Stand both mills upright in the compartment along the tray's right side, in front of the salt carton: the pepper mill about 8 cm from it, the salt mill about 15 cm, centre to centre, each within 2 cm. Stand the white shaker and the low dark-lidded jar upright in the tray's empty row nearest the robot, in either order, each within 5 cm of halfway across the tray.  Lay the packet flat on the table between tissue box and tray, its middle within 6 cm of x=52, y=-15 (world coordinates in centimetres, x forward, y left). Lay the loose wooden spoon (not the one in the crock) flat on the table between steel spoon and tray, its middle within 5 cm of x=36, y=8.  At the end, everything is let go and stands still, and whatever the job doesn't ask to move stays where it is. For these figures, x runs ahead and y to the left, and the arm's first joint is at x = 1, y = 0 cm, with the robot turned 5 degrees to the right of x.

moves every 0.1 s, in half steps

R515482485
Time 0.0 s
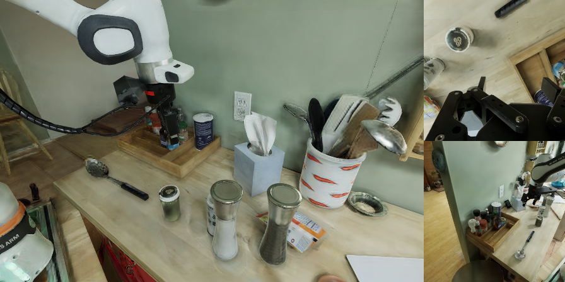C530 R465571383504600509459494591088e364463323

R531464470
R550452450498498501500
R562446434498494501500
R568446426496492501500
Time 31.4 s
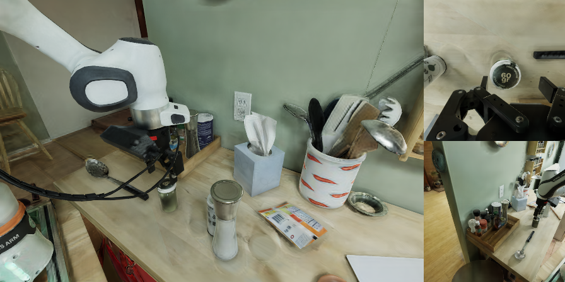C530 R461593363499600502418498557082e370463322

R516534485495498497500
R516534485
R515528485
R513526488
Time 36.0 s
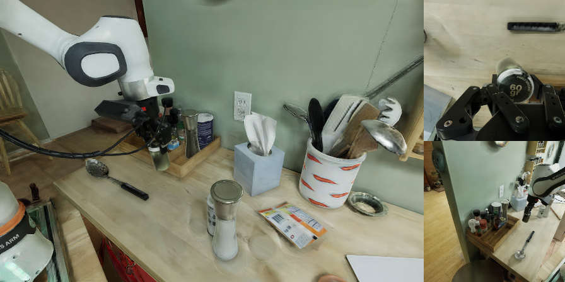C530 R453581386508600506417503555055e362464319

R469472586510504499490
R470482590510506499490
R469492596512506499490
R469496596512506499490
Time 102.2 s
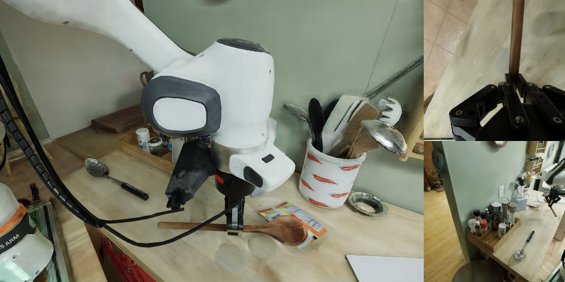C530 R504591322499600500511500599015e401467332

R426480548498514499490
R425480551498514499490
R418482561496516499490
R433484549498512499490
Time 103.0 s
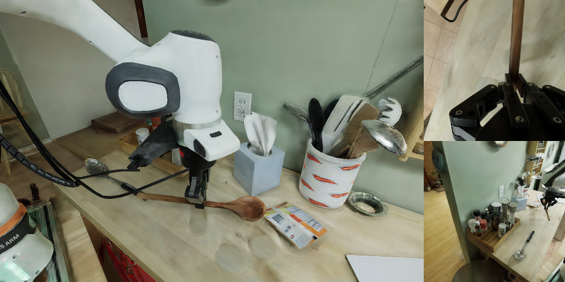C530 R487589338498600501521500598015e386463330

R433494550497514497490
R432494553497516497490
R424496561498518499490
R439496549498514499490
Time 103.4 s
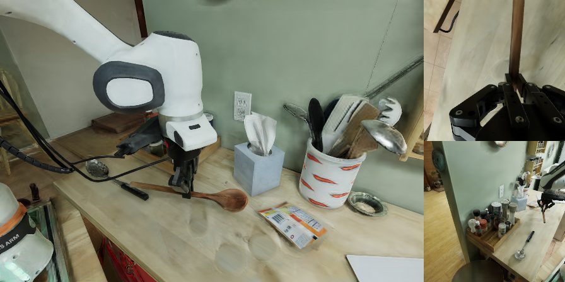C530 R479589347498600501527500596015e379463329

R437496549498514499490
R434496552497514497490
R426498561497516497490
R439498549497514497490
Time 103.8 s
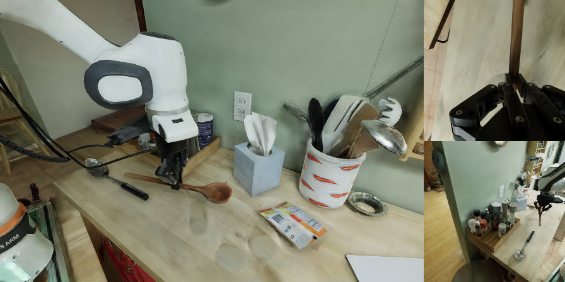C530 R471590355498600500532500595015e374462329

R437498549497514497490
R436500552498516499490
R428502560499516498490
R442500550499514498490
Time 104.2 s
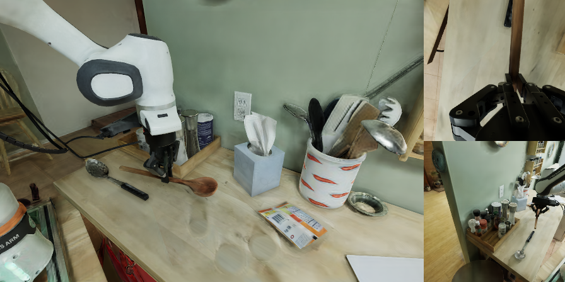C530 R463591363498600499537502593015e369463328

R438504553501514498490
R435506556502516499490
R425510565502518499490
R440508553502514499490
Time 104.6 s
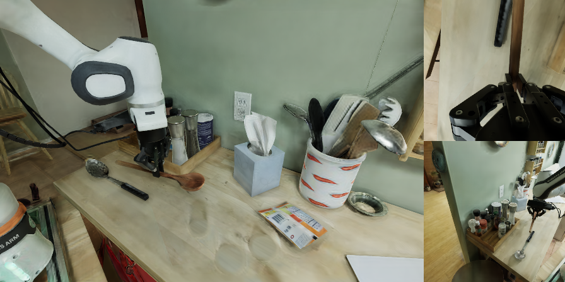C530 R455592371499600499542501591015e366463328

R438510553501514498490
R437512556502516499490
R427518565502516499490
R440512551500514500490
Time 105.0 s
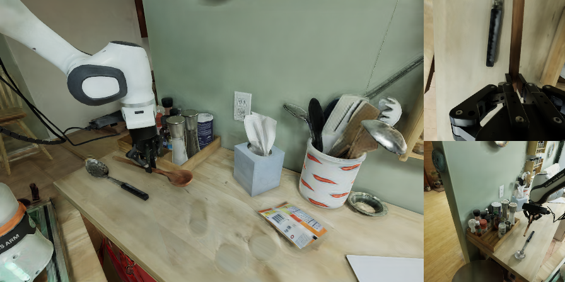C530 R447595379499600499547501588015e364463329

R440516551500514500490
R438518553500514500490
R430522562502514499490
R444518550502512499490
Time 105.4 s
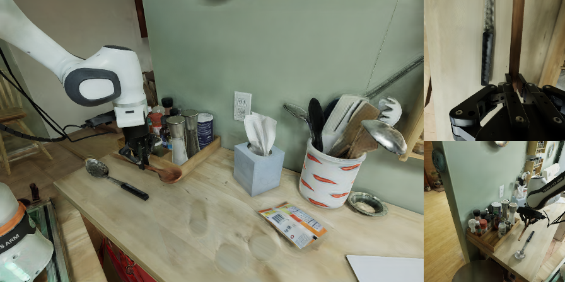C530 R440597386499600499550501587015e363463329

R442524550500512500490
R440530553500512500490
R433538563501514502490
R445534549501510502490
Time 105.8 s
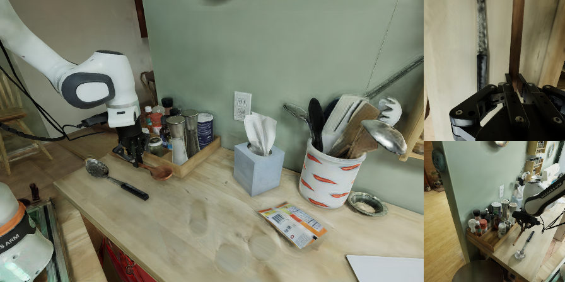C530 R432601394500600500553500585015e364463331

R449540546499510502490
R457542539499508502490
R457544539499508502490
R459542537501508504490
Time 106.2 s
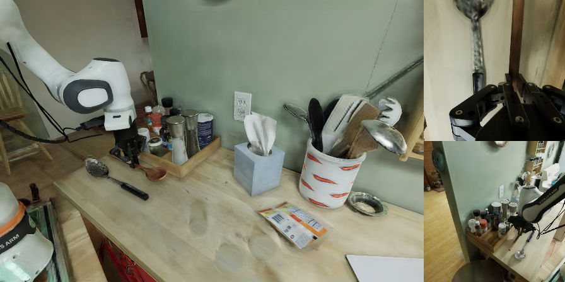C530 R426606399501600500555500584015e367463335

R467532528501508504490
R475530522501506504490
R480528516499506502490
R484526515
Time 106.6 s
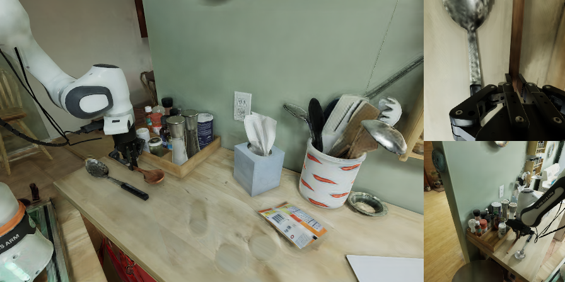C530 R424610402500600500556500583015e371463339

R484526515
R487524512
R489524512
R491522511
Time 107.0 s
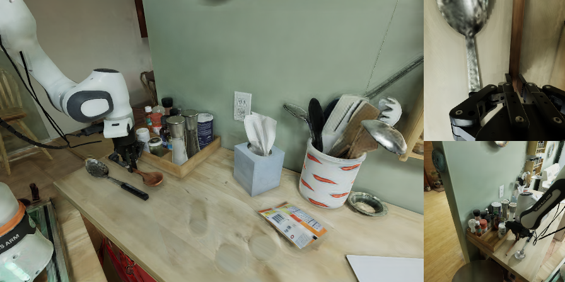C530 R422613403499600500556500583015e374463341

R493518510
R494512508
R496508507
R498504507
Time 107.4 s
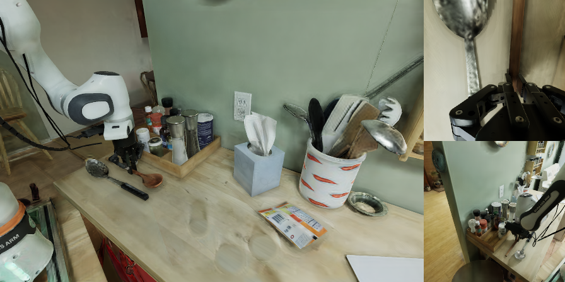C530 R422615403499600500556500583015e375463342

R498502507
R498502507
R497502505
R497502503
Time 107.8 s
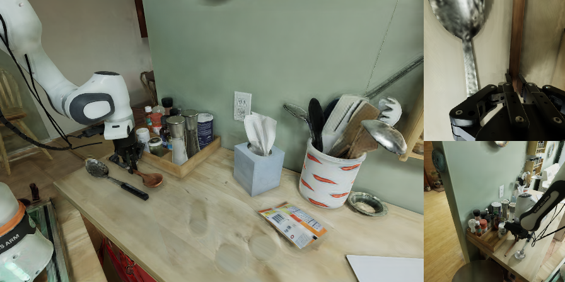C530 R422615404500600500557500582015e376464343

R496502501
hold
hold
hold
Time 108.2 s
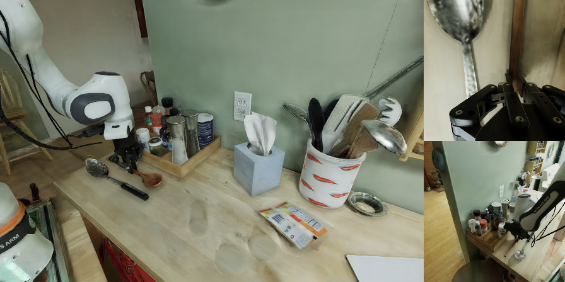C530 R421616404499600500557501582015e376464343

hold
hold
hold
R501498498500500500519
R499498498500500500520
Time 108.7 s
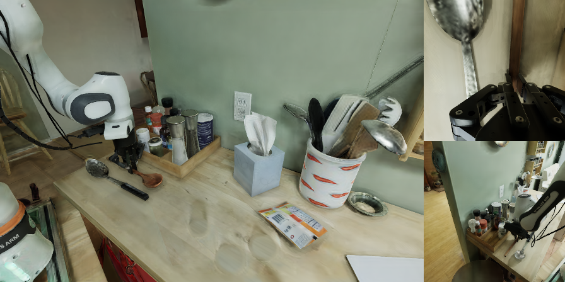C530 R422615404499600500558501582019e376464343

R499498498500500500519
R499498498500498500512
hold
hold
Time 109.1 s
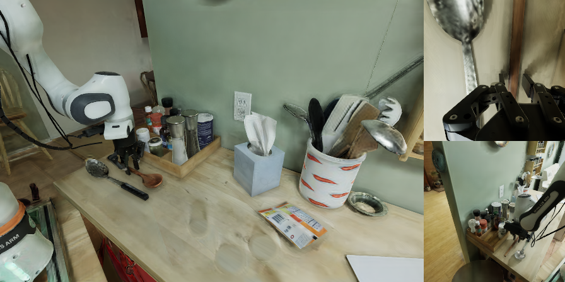C530 R421616404499600500558501582035e376464343

hold
hold
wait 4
R505474494
R509448489
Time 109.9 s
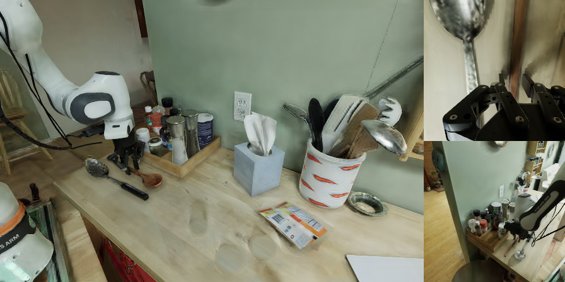C530 R422615403499600499557501582035e375463342

R530428475
R547418461501496498500
R560430449501492496500
R566446441501490496500
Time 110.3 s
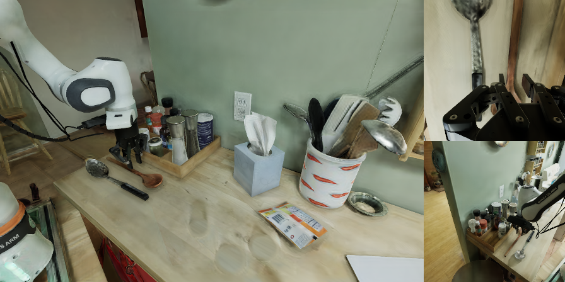C530 R428604399500600499554501584035e368463334

R573464435498488494500
R559480445496490495500
R561488445496488495500
R565490444494486493500
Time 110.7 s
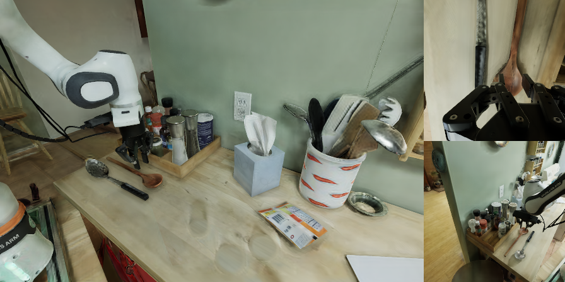C530 R437600391502600499549500587035e365463331

R576490439494484493500
R565490450496488493500
R572490452496486493500
R576488453495482491500
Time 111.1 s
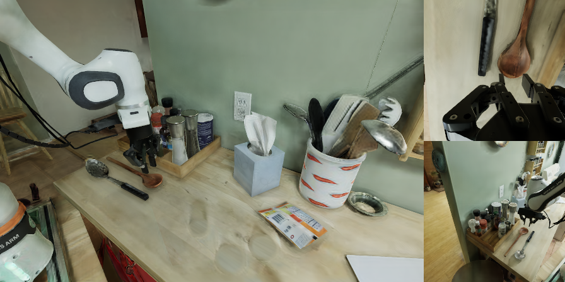C530 R446598383505600497542501591035e366463330

R588488450495480491500
R574492460498484492500
R579494463498484492500
R586498465497480490500
